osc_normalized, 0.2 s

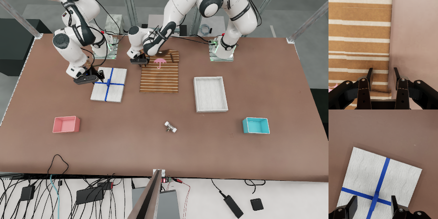R 410 -419 203, 1 0 -100, 24 -97 0, 55. L 141 -165 18, 0 1 -100, 3 -100 -1, 40. Camera 872 33 1034, -31 -1 -95, -2 100 0

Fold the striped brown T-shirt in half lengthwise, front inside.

[0.000, 0.000, 0.000, 0.000, 0.000, 0.000, -0.25, -0.001, 0.002, -0.001, 0.000, 0.000, 0.000, 0.11]
